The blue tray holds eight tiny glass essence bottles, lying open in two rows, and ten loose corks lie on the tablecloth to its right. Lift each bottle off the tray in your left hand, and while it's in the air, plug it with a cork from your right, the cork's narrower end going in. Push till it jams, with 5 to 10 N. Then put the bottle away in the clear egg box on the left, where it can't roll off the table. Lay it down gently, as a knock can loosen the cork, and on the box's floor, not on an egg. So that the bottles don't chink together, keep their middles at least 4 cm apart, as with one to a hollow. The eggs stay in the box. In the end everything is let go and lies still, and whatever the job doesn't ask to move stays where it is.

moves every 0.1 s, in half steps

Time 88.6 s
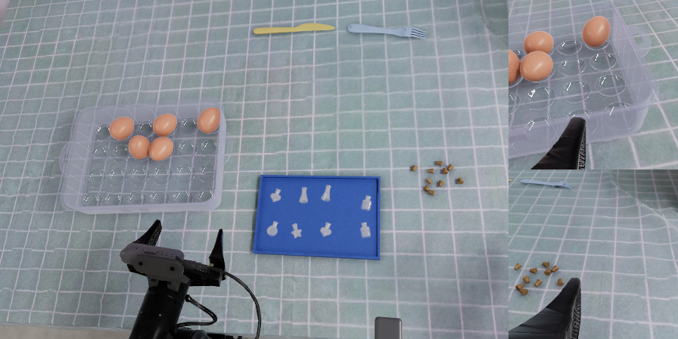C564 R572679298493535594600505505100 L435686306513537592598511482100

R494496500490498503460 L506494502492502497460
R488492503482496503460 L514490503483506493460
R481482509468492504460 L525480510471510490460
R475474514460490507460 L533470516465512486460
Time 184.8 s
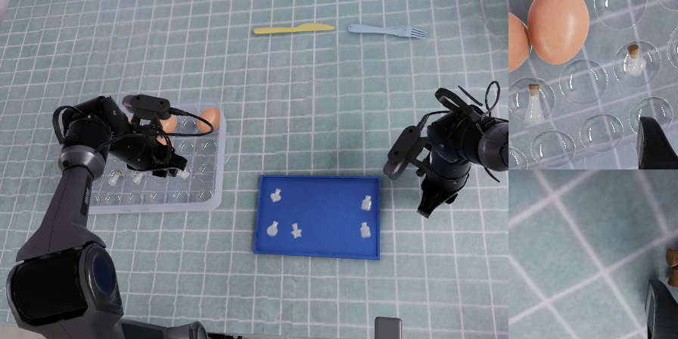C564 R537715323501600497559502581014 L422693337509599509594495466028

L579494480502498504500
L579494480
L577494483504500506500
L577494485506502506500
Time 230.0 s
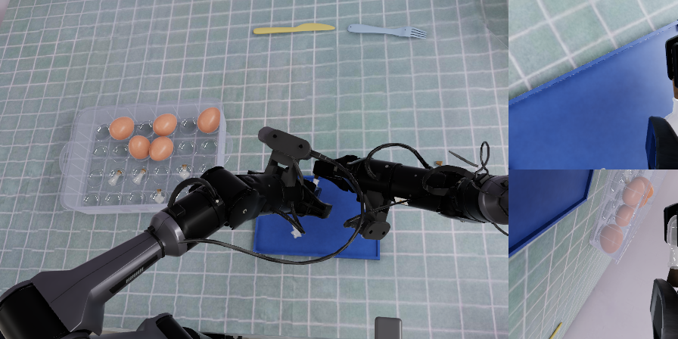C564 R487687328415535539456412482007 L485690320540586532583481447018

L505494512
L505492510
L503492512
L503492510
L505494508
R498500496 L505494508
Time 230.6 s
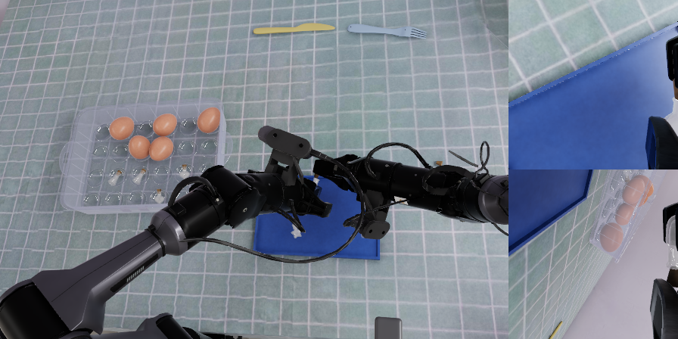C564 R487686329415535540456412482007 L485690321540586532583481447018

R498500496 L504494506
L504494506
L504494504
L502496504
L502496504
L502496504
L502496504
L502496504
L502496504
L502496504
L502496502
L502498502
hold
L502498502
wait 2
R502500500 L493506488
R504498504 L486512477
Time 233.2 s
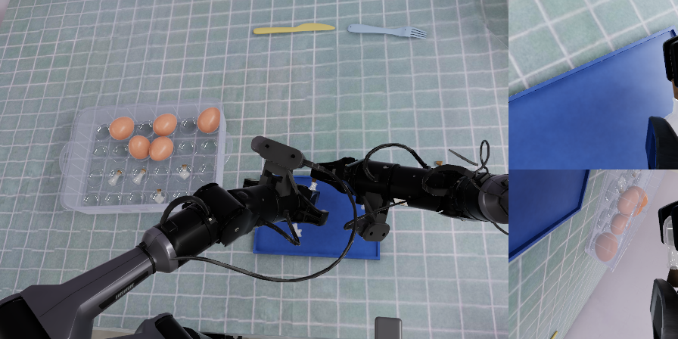C564 R486686327413535536457412481007 L484690319544582538583480448018

R509502515502508500500 L482522475491504511500
R509504513502508500500 L487520479491504511500
R509504513500508500500 L487518481491504511500
R511506511500508500500 L489518483491504511500
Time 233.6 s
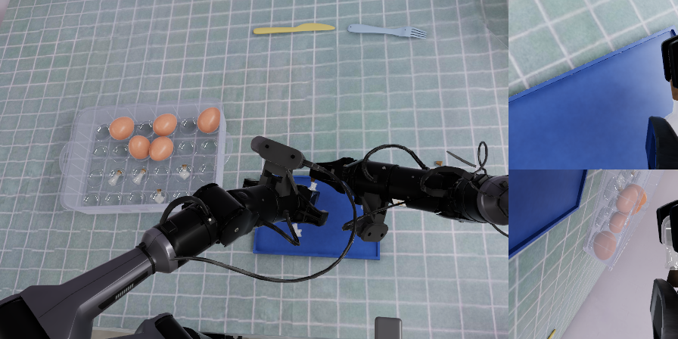C564 R485686327414534537457412481007 L484690319544581538583480448018

R511506511500506500500 L489518485491504511500
R511506511500506500500 L489516485491502511500
R511506509 L489516483491502511500
R511506509 L489518483491502511500
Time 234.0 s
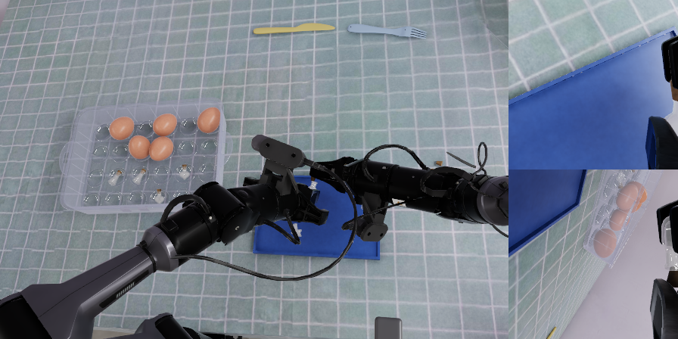C564 R486685327414534538457412481007 L485689319544582538583480447018

R509506509 L489518481491502511500
R509508507 L489518481491504511500
R507508508 L489518481491504511500
R507506508 L489518481491504511500
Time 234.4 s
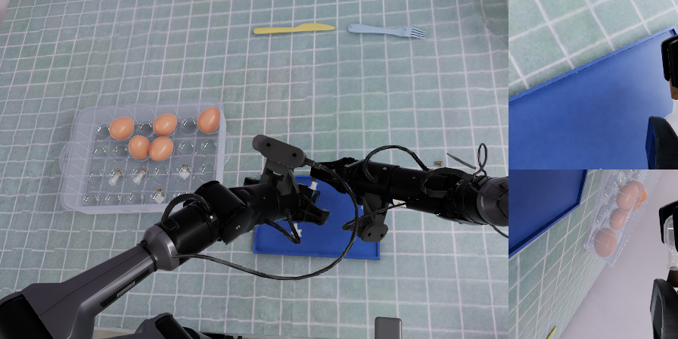C564 R486686327414534538457412481007 L485690319543582537583480448018

R507504508 L489516485493502509500
R505500508 L491514487494502506500
R502498506 L491512491494500504500
R502496506 L493510492
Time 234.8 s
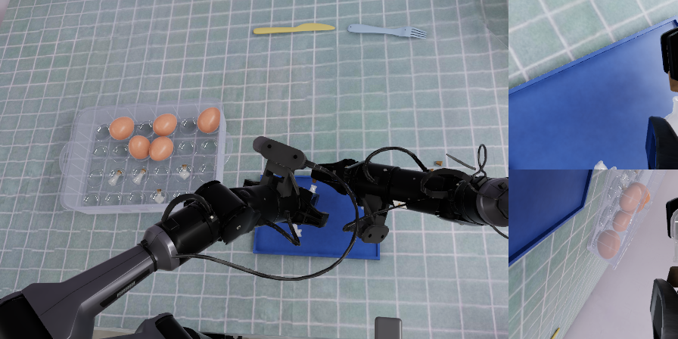C564 R486687327414534538457412481007 L484690318542584535583481447018

R502496506 L494508494
R502496506 L496508496
R502496504 L496506498
R502496504 L498506498
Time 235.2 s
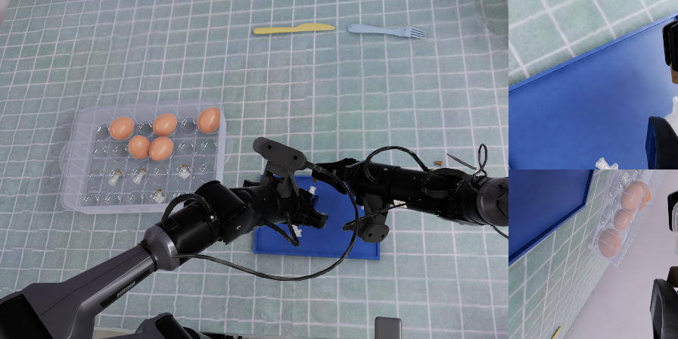C564 R486687327414535538456412482007 L484691317541584534583481447018

R500496502 L498504498
R500496502 L498504498
R500496502
hold
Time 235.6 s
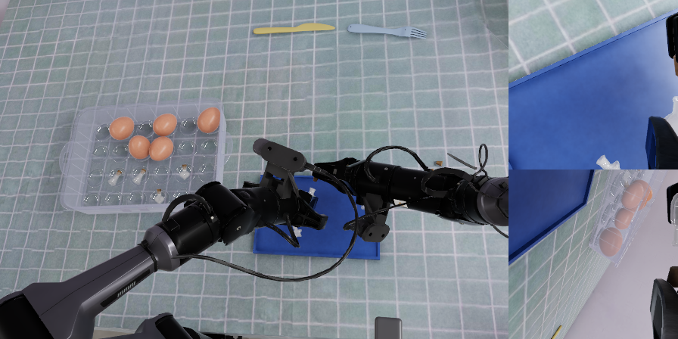C564 R487687327415535539456412482007 L483691317541585534583481447018

R498496500
R498496500
hold
R498496500
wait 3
L502498506
L505498508
L505496510
L509492511
L509490511
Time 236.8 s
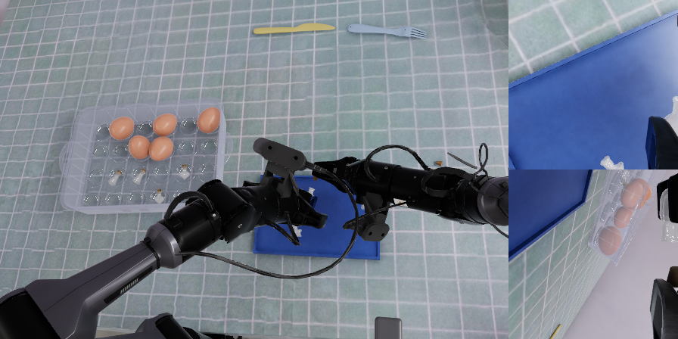C564 R487687328415534539456412482007 L483692318540585533583482448018

L509488509
L506490506
L506490506
L506490506
L506490506
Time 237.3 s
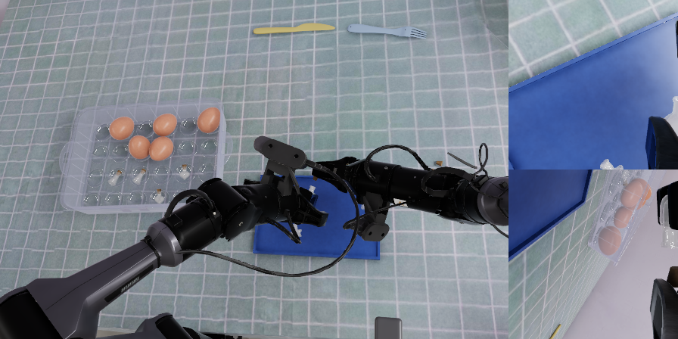C564 R487687328415534539456412482007 L484692318540585534583482448018

L506492504
L502496502
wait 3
L500498500
L498496502
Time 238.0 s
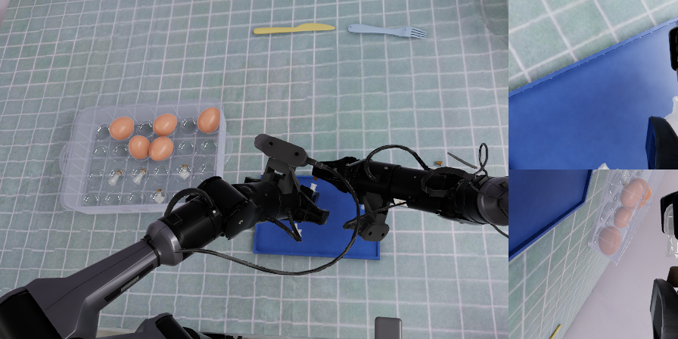C564 R487687328415534539456412482007 L484691319541585534583481448018

L500494504
L502496506
L502496504
L502500502
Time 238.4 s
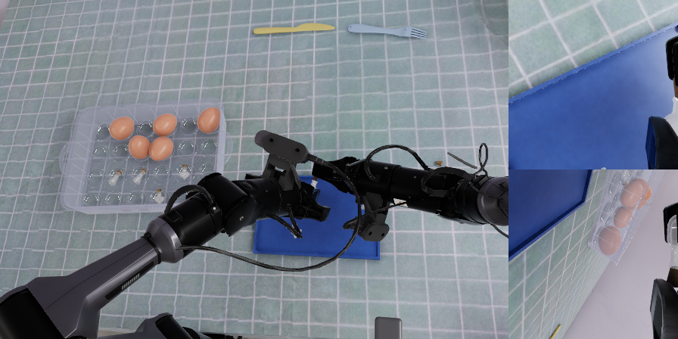C564 R487687328415534539456412482007 L485690320541585534583481447018

L502500502
L502498504
L504496506
L505494510
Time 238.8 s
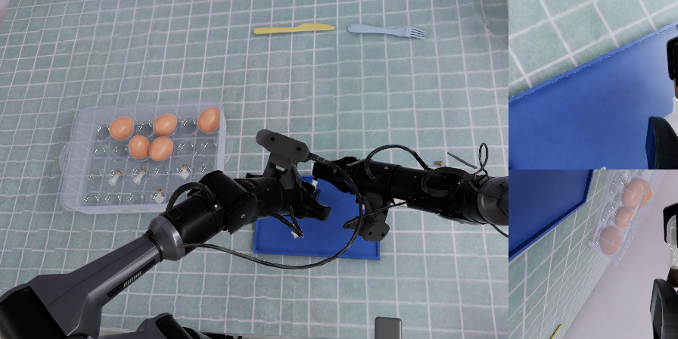C564 R487687328415535539456412482007 L485690320540585533583481448018

L507494512
L507492514
L505494510
L504496504
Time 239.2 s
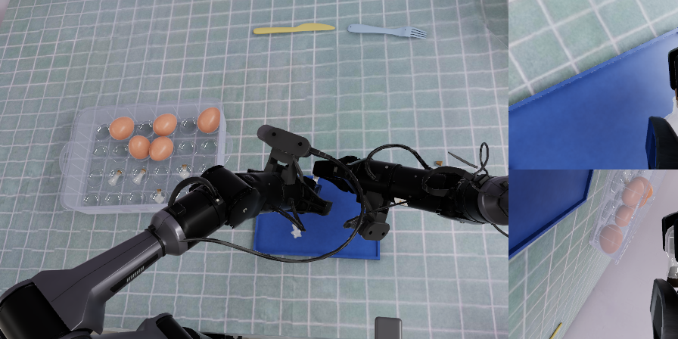C564 R487687328415535539456412482007 L485690321540585533583481448018

L502496502
L502496502
L502496502
L502496502
L502496502
L502496502
L502496502
L502498502
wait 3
R500500498500500500514
R500500498500500500513
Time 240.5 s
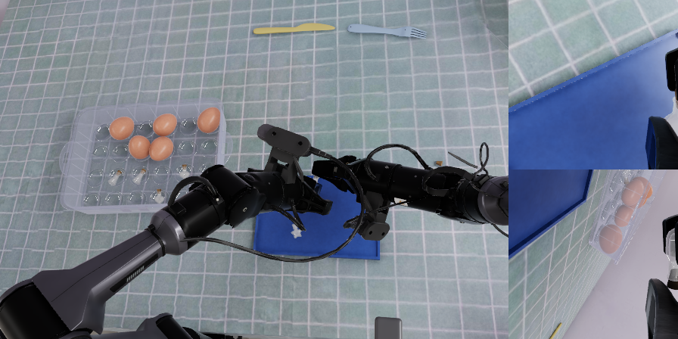C564 R487687328415534539456412482016 L486689322541585534583481448018

R500500498500500500506
hold
L498504498
L498504496
R507496512 L498504498
R514490523 L498504498
R510488525502500498500 L498502498
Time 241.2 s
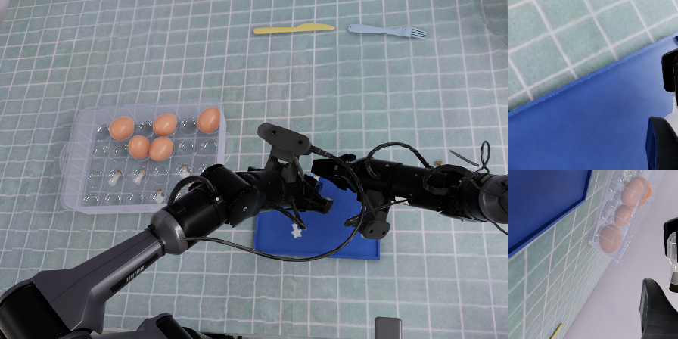C564 R487686329414534539457412482020 L486689322541585534583481448018

R508488526504502498500 L498502498
R506494524506504498500 L498502498
R506498524506506496500
R508500522506506496495
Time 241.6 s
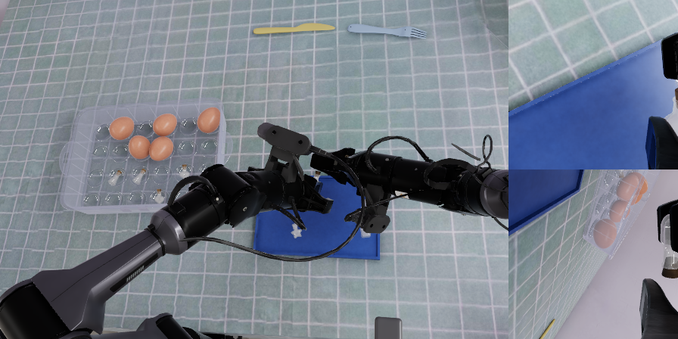C564 R487684330414533539457412480018 L486689322541585534583481448018

R507502520504506496495
R507504516502504496494
R507504514502504496495
R505504514502504498495
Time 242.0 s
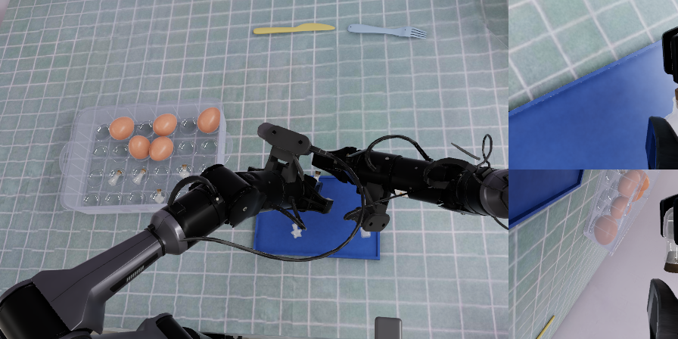C564 R487684331415533540456413479010 L486689322541585534583481448018

R505504512502504498495
R505504512500504498495
R505506508
R504504504
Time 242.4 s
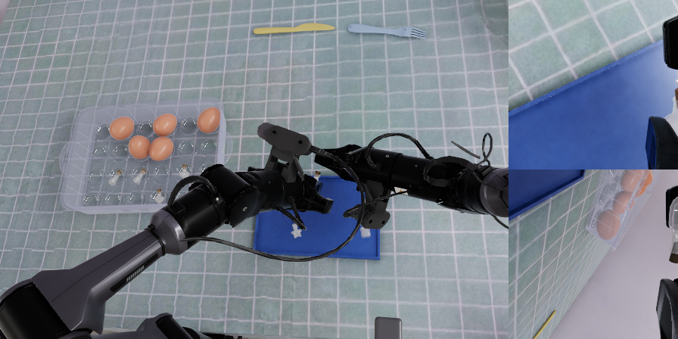C564 R488684332416534542455413479000 L486689322541585534583481448018

R502504502
hold
R495508490
R491510483
R490510479
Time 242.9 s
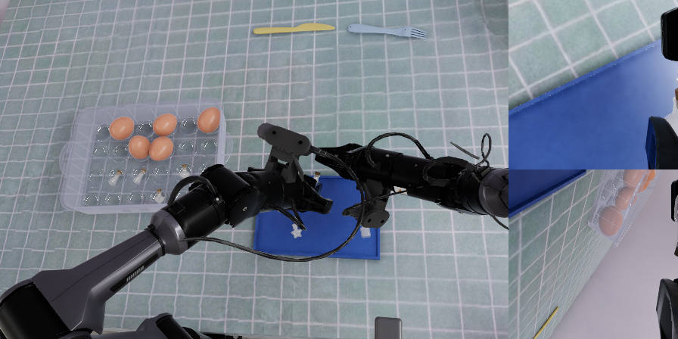C564 R488685333416533543455413480000 L486689322541585534583481448018

R490514473 L502500502
R490516473 L502498504
R490512475 L502498504
R490510475 L505496508
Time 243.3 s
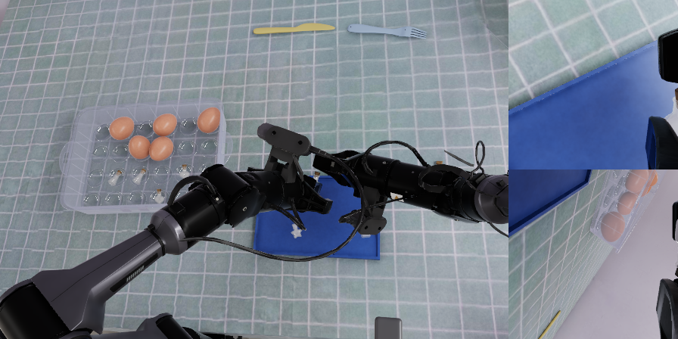C564 R487686331417534544454413480000 L485689322540585534583481447018

R490510475 L507494510
R492508474 L507494510
R492508476 L509492511
R492506478 L509490511
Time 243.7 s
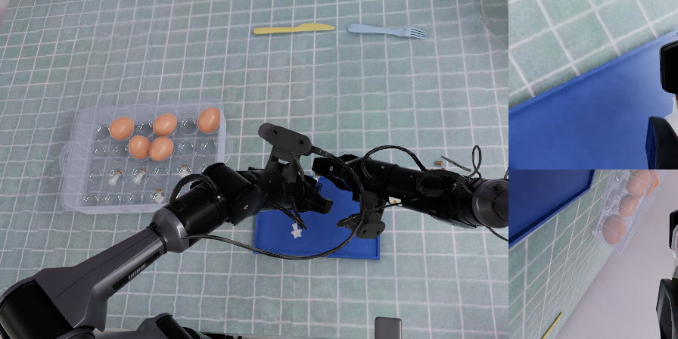C564 R486687330417534544454413481000 L485690322540586533583482447018

R492504478 L509490511
R492504478500494500500 L509488511
R492504478500494500500 L509488511
R492502478500494500500 L509488511
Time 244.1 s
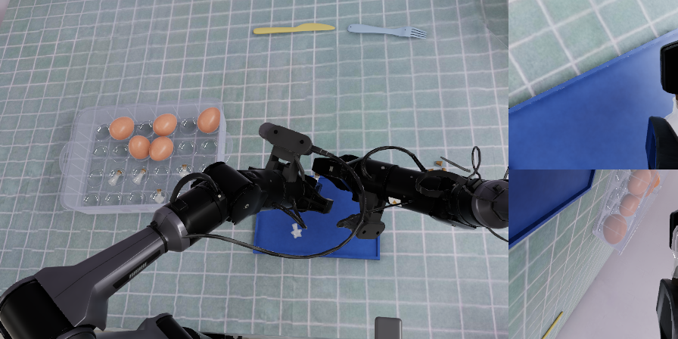C564 R486687330417534544454413481000 L485690322539586532583482448018

R492502478500494500500 L509488511
R493502480500494500500 L507488512
R493502482500494500500 L507488512506500498500
R493502484 L507488510506500498500
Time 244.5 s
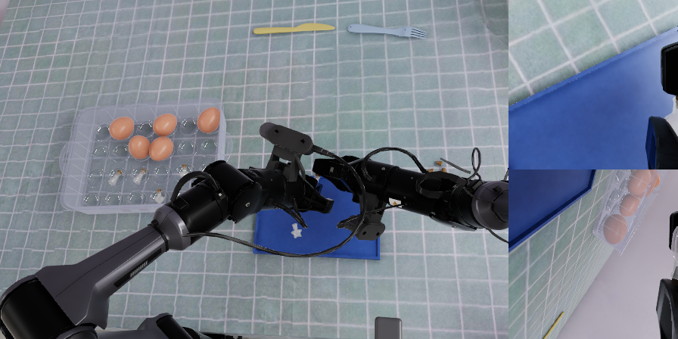C564 R486687329417534545454413481000 L486690322539587531583482448018

R493500486 L507490510506500498500
R493500486 L507490510506500496500
R493500488 L507490510506500496500
R493500488 L505490510506500498500
R493500488 L505490510
R493500490 L505492510
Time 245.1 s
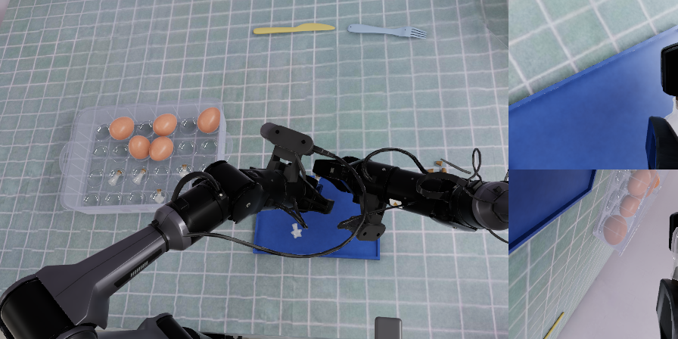C564 R486687329417534544454413482000 L486690322539587531583482447018

R493500490 L505492510
R493500490 L505492510
R493500490 L505492510
R493500490 L505492508
R493500490 L505492510
R493500490 L505492510
R493500490 L505492510
R493500490 L505492508
R498496500 L502494502
R501492510 L498498496
R525482512498498500500 L468500502502490498500
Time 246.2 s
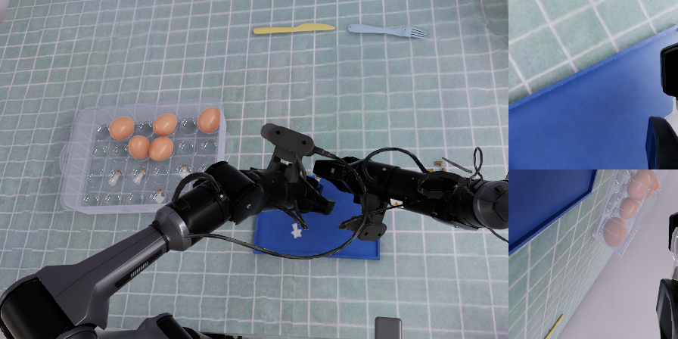C564 R487687329416535543454413481000 L486690321539586532583482447018

R547472515 L439502510500480500500
R549474519498504500500 L435504511498480502500
R558494522486518497513 L422512509494476506500
R565500536478532496513 L412526496485474511500
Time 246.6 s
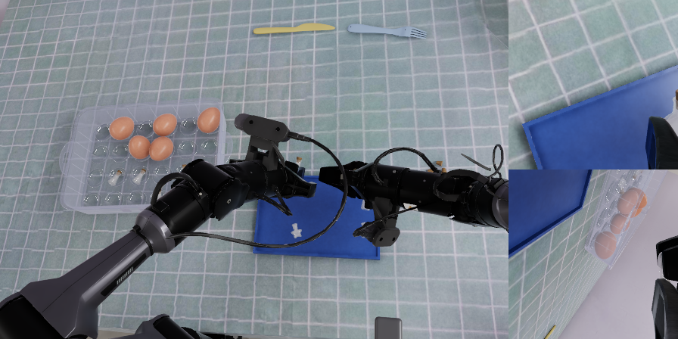C564 R490684324415537537454413481009 L478686329538582542589481457018

R567500545478538496508 L413532490481476513500
R565508548476542494500 L407536484479474513500
R566512550472546494500 L403538483475472516500
R559510548474544496500 L414538478475476514500
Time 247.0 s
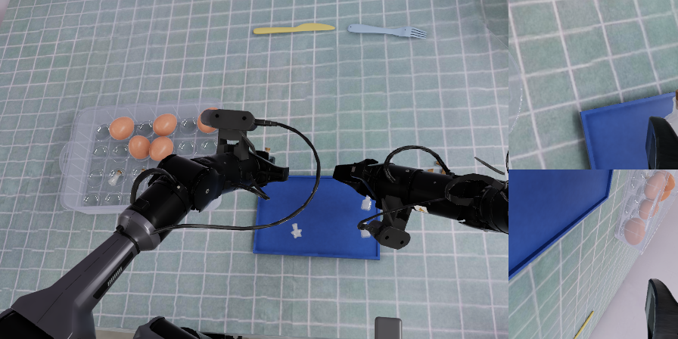C564 R496686325422546543449414498013 L465686333529584546595482473018

R557510546474544498500 L414538480475474514500
R557512542472544498500 L411532484475472512500
R551510541476542500500 L423528481477476510500
R553512538474544500500 L421528481475476510500
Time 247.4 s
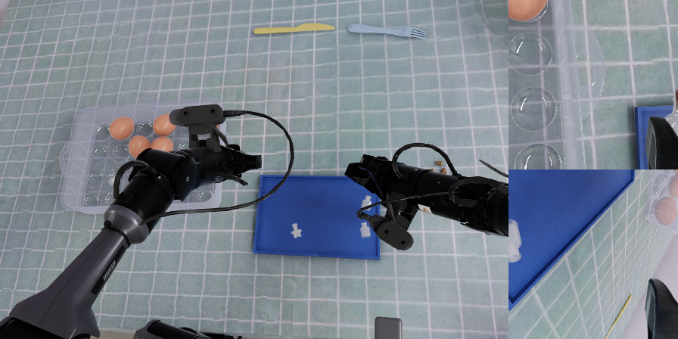C564 R501689326430553547447416516013 L453687337519587546598484489018

R555512538472546498500 L419528484475474510500
R551510537474542500500 L430530481474478508500
R551510537474542500500 L429534481472476508500
R549508537474544502500 L423534481470472508500
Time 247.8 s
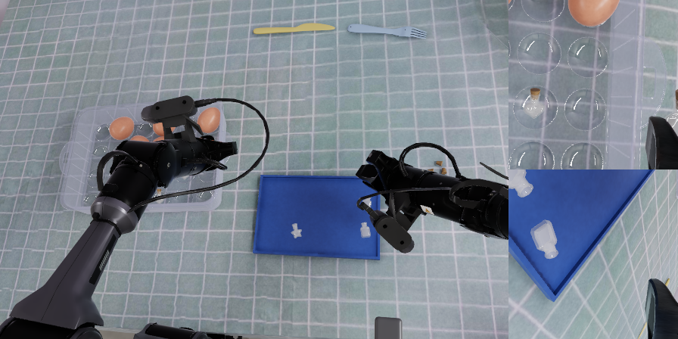C564 R506692326439562549449422535013 L441686341510588546599486504018

R545504537478542502500 L430534479470476506500
R545500539478544502500 L428534479470474504500
R545500539478546502500 L425534481468474504500
R543498539478544504500 L432534479470476502500
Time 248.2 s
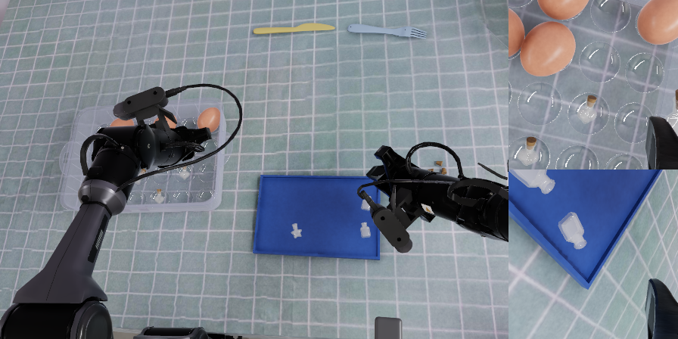C564 R510695327448569550454428551013 L429687345502591542597489520018

R543500537478544504500 L430534479470476502500
R543498535478544504500 L427532481470474502500
R542498533480542503500 L429532481470474500500
R540498533480544503500 L429532481470474500500
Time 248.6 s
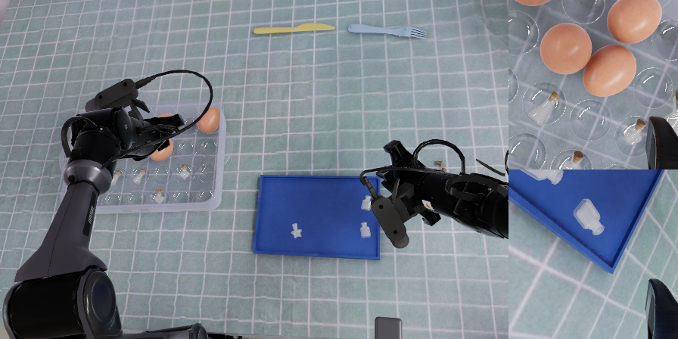C564 R514697327456575550462435565013 L416687349494592538593491535018

R540498531480544503500 L427532481470474498500
R540500531478544504500 L425530481472474498500
R534498530484536503500 L452530473474482496500
R532500528484536503500 L454530473474484496500
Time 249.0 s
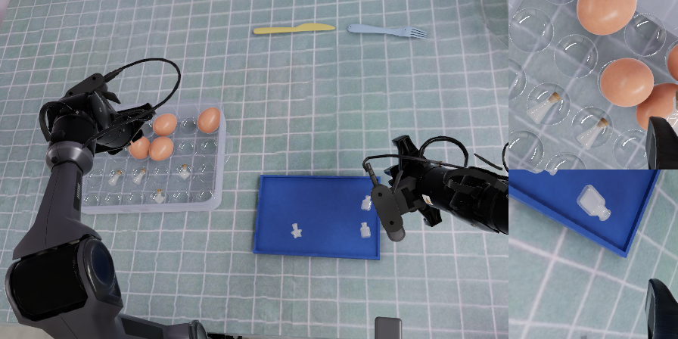C564 R517698328464580548471441575013 L403688353489594533588494548018

R534502528482538503500 L446530478474482496500
R538506527480542503500 L435528482474478496500
R534504526484536503500 L452528475476482494500
R538508525480540503500 L454530475476484494500
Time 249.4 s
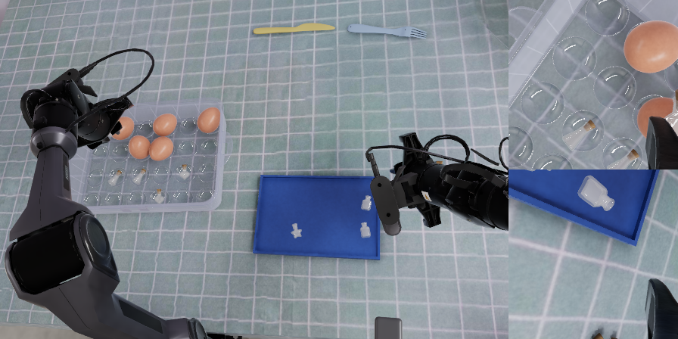C564 R519699328469583546480447582013 L391688357485594529582496557018

R542510525476546502500 L448534480477482494500
R538508523478542502500 L462532477477486494500
R544508525476548502500 L468538474477486494500
R548510525474552502500 L470542472477488494500
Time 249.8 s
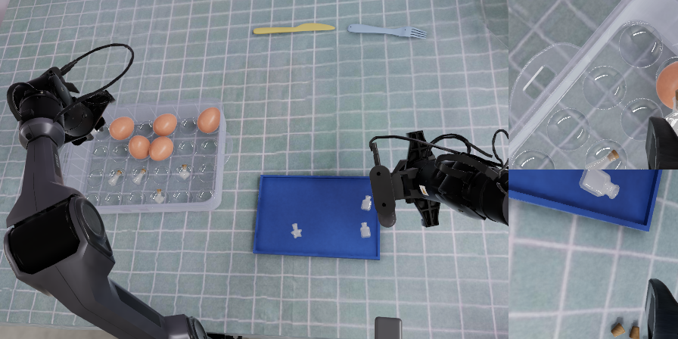C564 R522701328477588541493456589013 L382690360482595527578497563018

R552514524470560502500 L474548474479488493500
R552516522470562502500 L478552471479490491500
R552516520470562502500 L490552469481492491500
R551514518470562502500 L500552470483494491500
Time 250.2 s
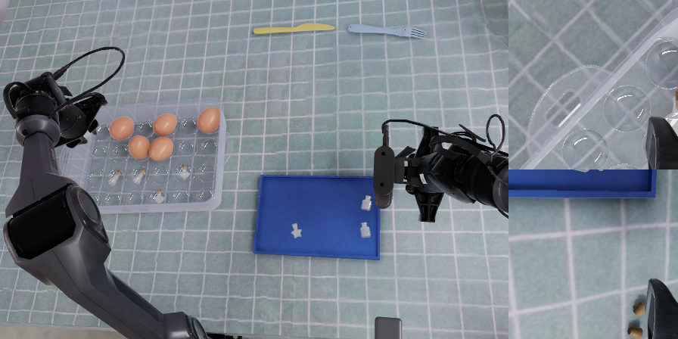C564 R527705329488594533515469594013 L376695360481595523574499567018

R551514518468560502500 L508550471485496493500
R549512517468560502500 L512552469485498493500
R547512515468560502500 L516556465483498491500
R545512513470562502500 L517560463481498491500
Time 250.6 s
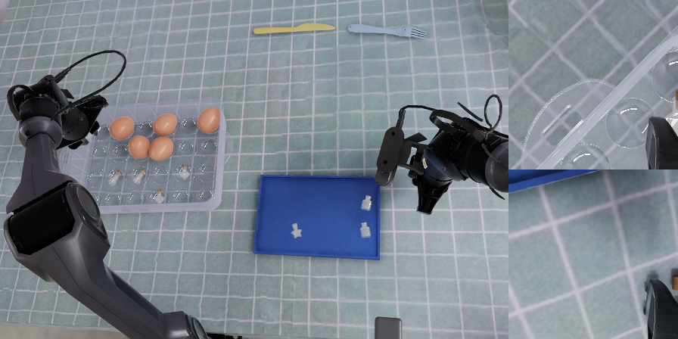C564 R532707329496598521538482591013 L375698361480595525574498567018

R545512511470562502500 L519560461481498491500
R543512511470560502500 L519558461481498491500
R535506510476546504500 L517548461481500491500
R531504510480542503500 L517544461483500491500
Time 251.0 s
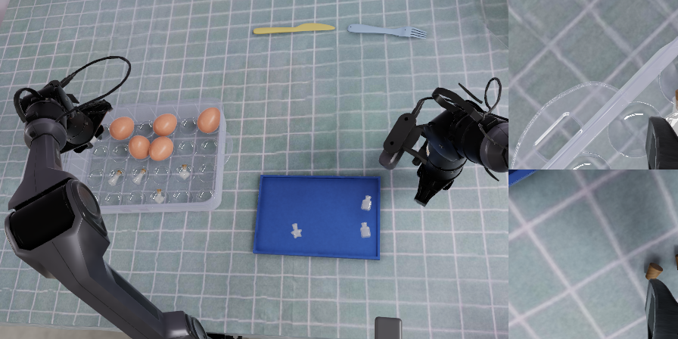C564 R536710330501600510557491582013 L375702362480595524574498568018

R531504510480540503500 L519540459483500491500
R529502510482538503500 L519540459483500491500
R527502510482536503500 L519540461481500491500
R525500510484534503500 L519542461481498491500
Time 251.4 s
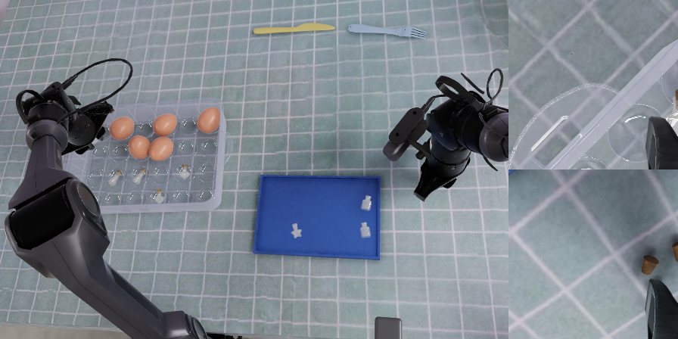C564 R538711330502600503567496574013 L375704362480595525574498567018

R521498511488576505500 L521542460481498491500
R519496511492616505500 L519540459481500491500
R515494511494648506500 L519540459481500491500
R515494511496658506500 L519540459481500491500
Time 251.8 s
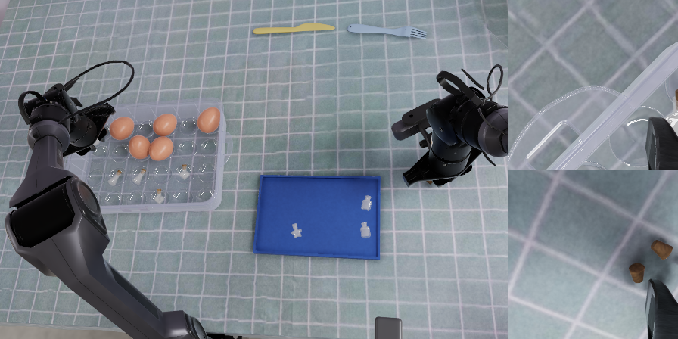C564 R539712329503600500596497529013 L375705362480595524574498568018

R515494511496612504500 L519536459481500491500
R515494511496566504500 L519534457481500491500
R515494511494530504500 L519532457483500491500
R515494511494518504500 L521532458483500491500
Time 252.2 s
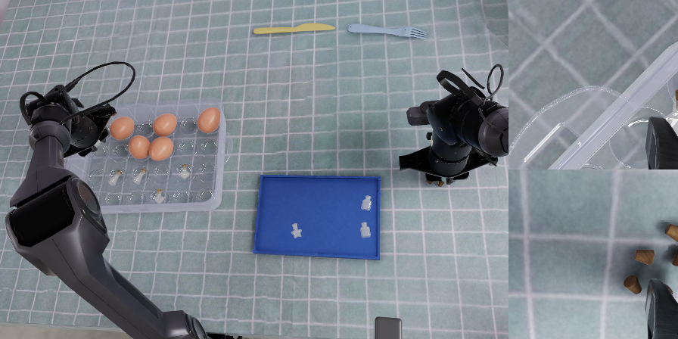C564 R539712329503600500600497497013 L375707361480595524574498567018

R515494511494516504500 L521530458483500491500
R515494511494516504500 L518522467485498493500
R513494507496512502500 L512512475490498495500
R506498504498506502500 L507506485494498496500
